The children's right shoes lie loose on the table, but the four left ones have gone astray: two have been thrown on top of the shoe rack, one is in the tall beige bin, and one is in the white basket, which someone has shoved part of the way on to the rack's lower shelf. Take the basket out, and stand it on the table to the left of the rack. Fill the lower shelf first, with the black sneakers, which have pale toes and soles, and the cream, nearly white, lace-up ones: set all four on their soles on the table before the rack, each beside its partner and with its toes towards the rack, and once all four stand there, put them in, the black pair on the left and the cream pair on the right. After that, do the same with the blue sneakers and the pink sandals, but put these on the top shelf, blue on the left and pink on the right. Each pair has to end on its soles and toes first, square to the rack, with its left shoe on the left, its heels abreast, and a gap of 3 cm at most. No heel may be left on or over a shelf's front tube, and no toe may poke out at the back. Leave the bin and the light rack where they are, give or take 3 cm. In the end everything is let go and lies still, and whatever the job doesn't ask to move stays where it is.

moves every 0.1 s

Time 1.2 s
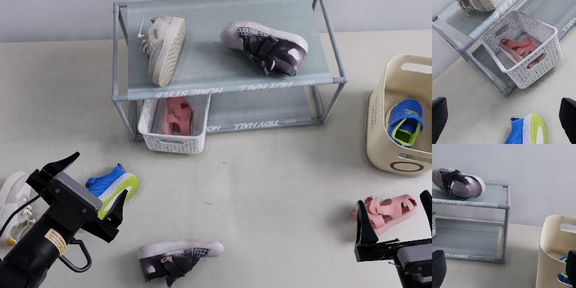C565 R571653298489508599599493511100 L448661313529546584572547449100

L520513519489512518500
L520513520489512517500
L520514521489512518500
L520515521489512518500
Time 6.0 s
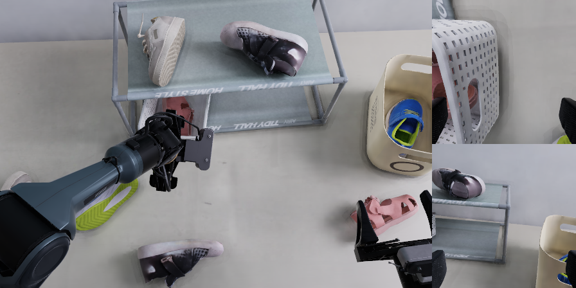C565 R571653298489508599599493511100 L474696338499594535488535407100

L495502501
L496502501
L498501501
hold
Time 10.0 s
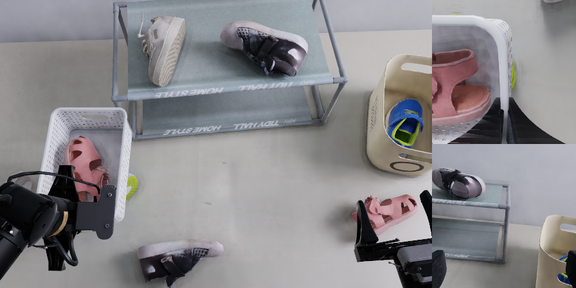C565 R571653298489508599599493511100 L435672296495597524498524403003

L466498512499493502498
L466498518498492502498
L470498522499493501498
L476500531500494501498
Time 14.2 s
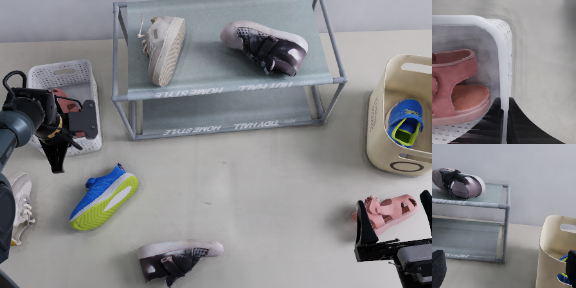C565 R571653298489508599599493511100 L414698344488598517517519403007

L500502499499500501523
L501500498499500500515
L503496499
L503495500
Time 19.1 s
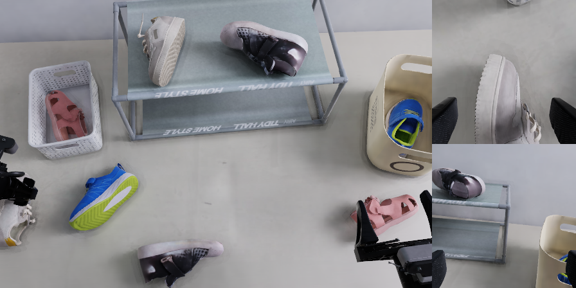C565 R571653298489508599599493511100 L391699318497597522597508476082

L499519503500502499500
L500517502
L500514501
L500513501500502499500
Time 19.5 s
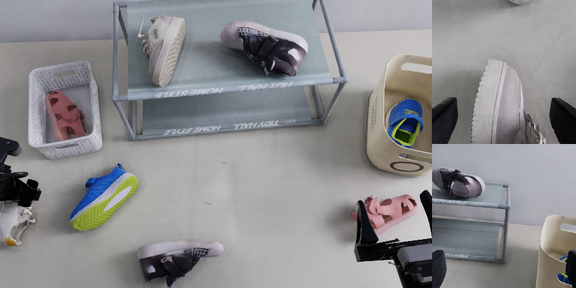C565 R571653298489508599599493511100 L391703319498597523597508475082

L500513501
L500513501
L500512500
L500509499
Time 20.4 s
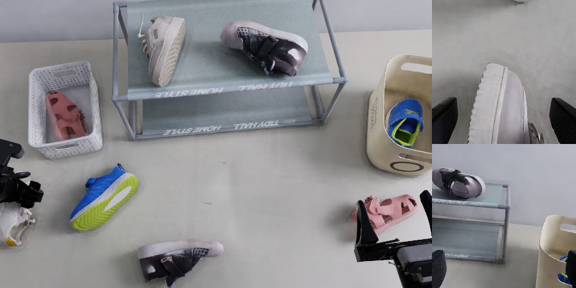C565 R571653298489508599599493511100 L390706320499597523596507475082

L501503499
hold
hold
hold
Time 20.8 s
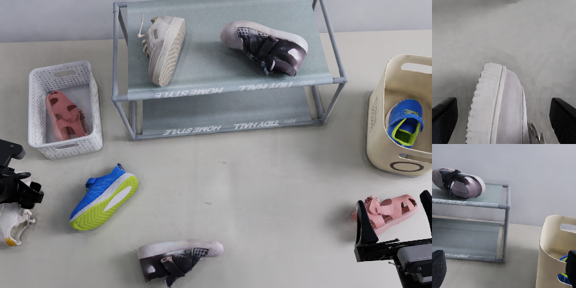C565 R571653298489508599599493511100 L390707320499597523596507474082

L500500500500501500460
L500500500500501500460
L500500500500500500460
L500500500500500500460
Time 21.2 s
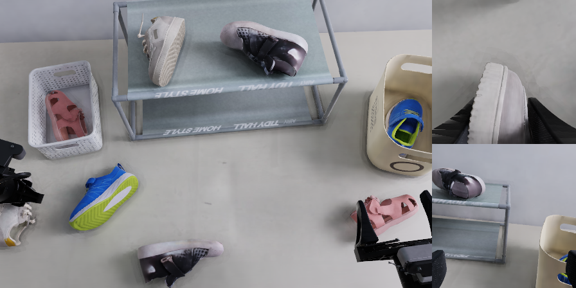C565 R571653298489508599599493511100 L390707320499597523596507473041

L500500500500500500460
L500500500500500500460
L500500500500500500461
hold
L507478500501500497490
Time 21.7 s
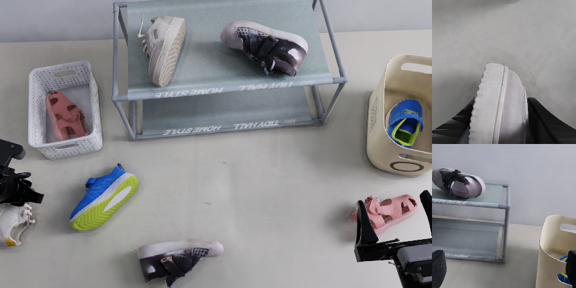C565 R571653298489508599599493511100 L391707320499597523596507473040

L513456500502500495490
L530445502505502489490
L544443505507502484490
L554448506508502481490
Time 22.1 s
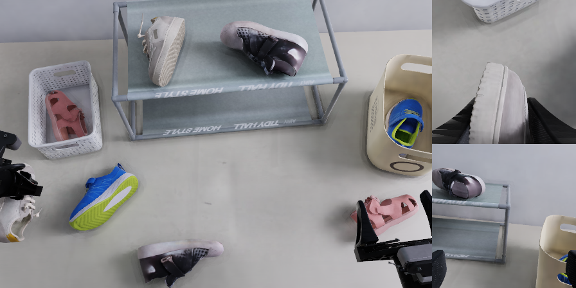C565 R571653298489508599599493511100 L400692320512596527596496473039

L560450507508503479490
L563452508508504479490
L565453509508504479490
L559462509506504481490
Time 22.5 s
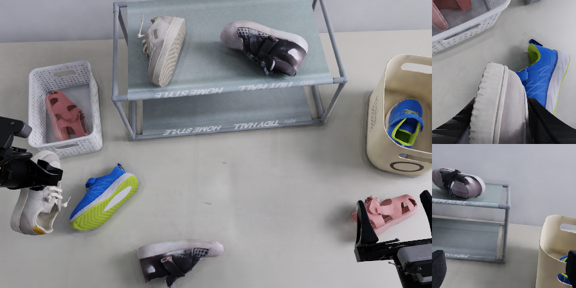C565 R571653298489508599599493511100 L419679321534588532592476470039

L553470509505503483490
L549476509504502485490
L535482507504501490490
L536489506503501490490
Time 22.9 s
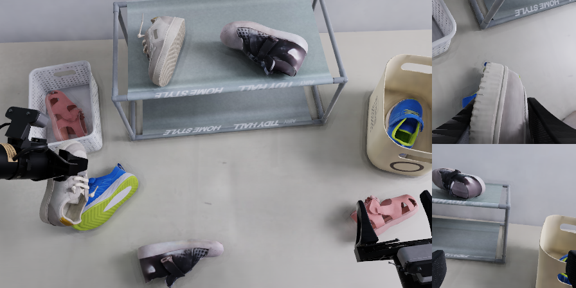C565 R571653298489508599599493511100 L433673323547582534587464467039

L540496506502501489490
L546500507502501487490
L535499507502500490490
L534502508501499491490
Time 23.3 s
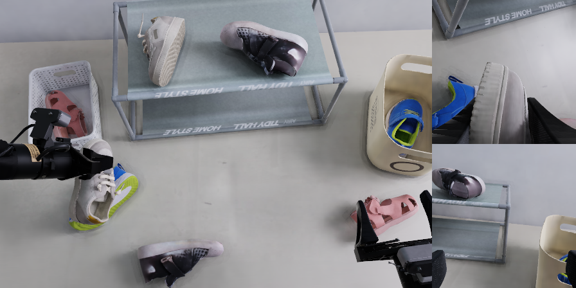C565 R571653298489508599599493511100 L445674324556575534582454466039

L537506509501499491490
L543509510501500490490
L533506508501500492490
L533505507501500493490
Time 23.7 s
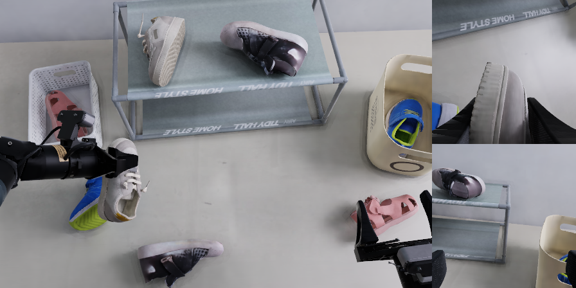C565 R571653298489508599599493511100 L456677326562570534578447467039

L537505507500500493490
L544507507499500492490
L534505506499500494490
L534504506499500494490
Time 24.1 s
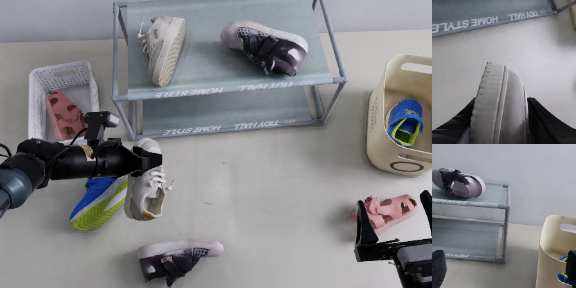C565 R571653298489508599599493511100 L468681328566567533575442469039

L538503507499500494490
L544504507499500493490
L535500507500500494490
L535498508500499495490
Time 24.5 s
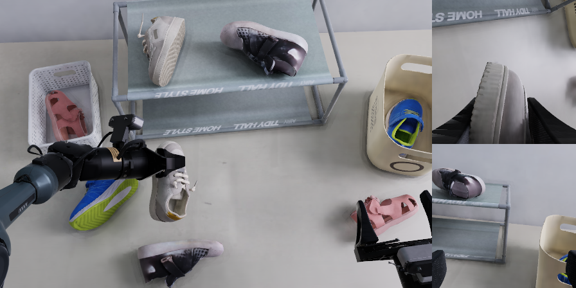C565 R571653298489508599599493511100 L479685328569565531572437472039

L540497509499499495490
L546498509498500494490
L536496508499500494490
L537496507498499494490
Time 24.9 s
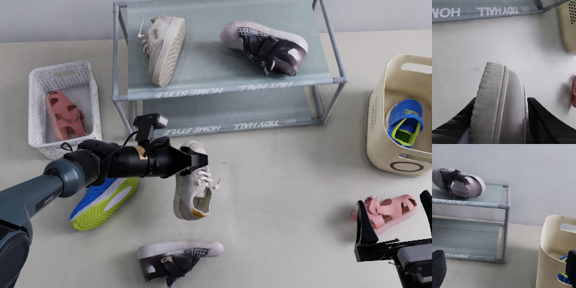C565 R571653298489508599599493511100 L491687330571564530570434474039

L540496507497499494490
L547496507496499494490
L537495505497500494490
L538495505497500494490
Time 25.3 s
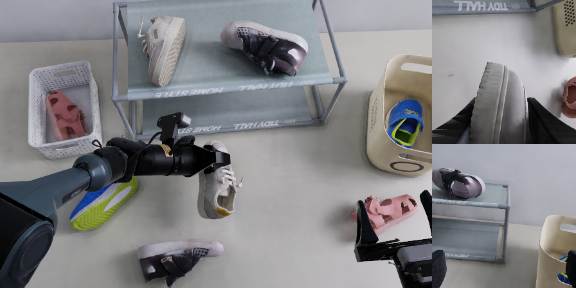C565 R571653298489508599599493511100 L502689331573563528568430479039

L541497505497500494490
L547498505496500494490
L538495503497500495490
L538495503496500494490
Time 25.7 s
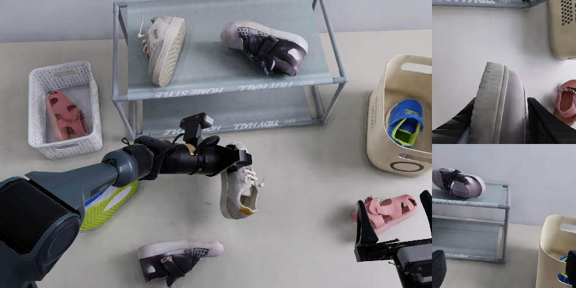C565 R571653298489508599599493511100 L514692332574562525567428482039

L541496505496500494490
L548498506495500494490
L538496503496500494490
L538495504496500494490
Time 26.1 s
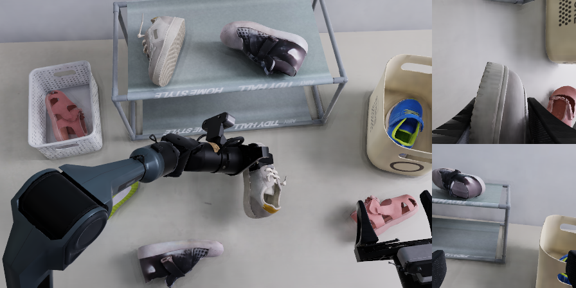C565 R571653298489508599599493511100 L526695333576561522564425488039

L540496507497500494490
L547496509496500493490
L537494506497501495490
L535495510498501495490
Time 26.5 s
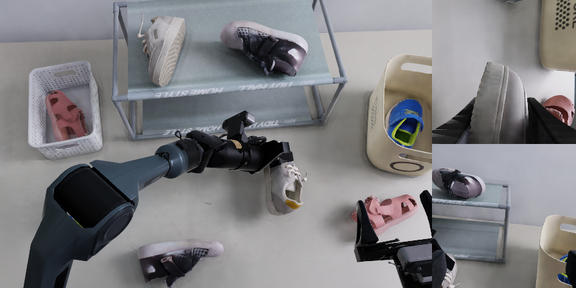C565 R571653298489508599599493511100 L537698335578559520562422493039

L534496516499501494490
L534496519499501494490
L529494514499502495490
L522497509499502495490
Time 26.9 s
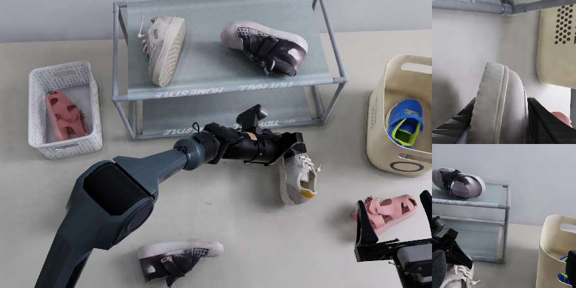C565 R571653298489508599599493511100 L545702342579557520559420496039

L516498505500503496490
L513499503501503496490
L512497503501503496490
L511494504502503496490
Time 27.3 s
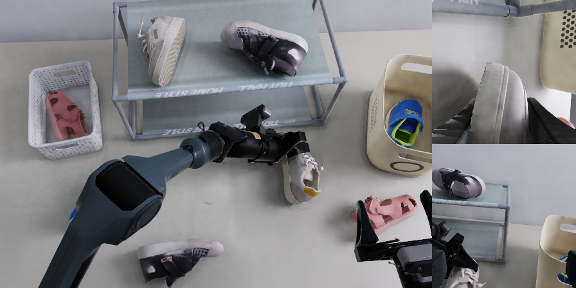C565 R571653298489508599599493511100 L548705343580556519558419496039

L509496504502502497490
L507498503501502497490
L506500504
L505502504
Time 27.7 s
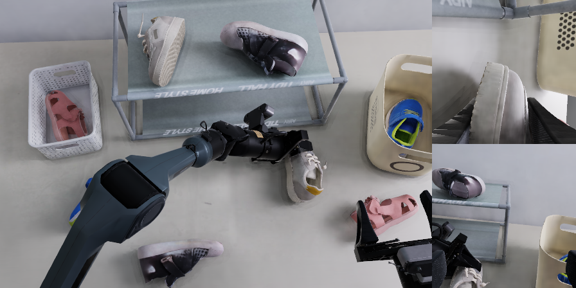C565 R571653298489508599599493511100 L550705344582554518556417496039

L504502502
L503501501
L502501501
L502501501
hold
